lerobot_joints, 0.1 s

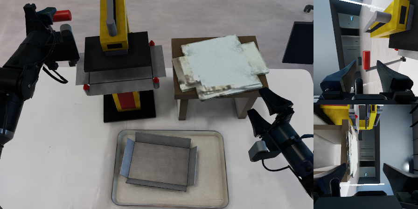R joints -8 70 -25 -48 -51 -55, 339 -228 275, 89 46 -1, 1 -1 100, 99. L joints -5 83 -87 5 23 83, 460 272 428, 96 -5 -26, -27 -3 -96, 54. Camera -3 2 878, 49 4 -87, 3 -100 -3
{"right_j1.pos": -8.4, "right_j2.pos": 70.0, "right_j3.pos": -25.5, "right_j4.pos": -47.9, "right_j5.pos": -51.2, "right_j6.pos": -55.2, "right_grip.pos": 99, "left_j1.pos": -5.4, "left_j2.pos": 82.7, "left_j3.pos": -86.6, "left_j4.pos": 4.5, "left_j5.pos": 23.3, "left_j6.pos": 82.8, "left_grip.pos": 54}

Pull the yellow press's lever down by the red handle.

{"right_j1.pos": -8.4, "right_j2.pos": 70.0, "right_j3.pos": -25.5, "right_j4.pos": -47.9, "right_j5.pos": -51.2, "right_j6.pos": -55.2, "right_grip.pos": 99, "left_j1.pos": -5.2, "left_j2.pos": 84.7, "left_j3.pos": -88.1, "left_j4.pos": 4.0, "left_j5.pos": 22.6, "left_j6.pos": 83.2, "left_grip.pos": 55}
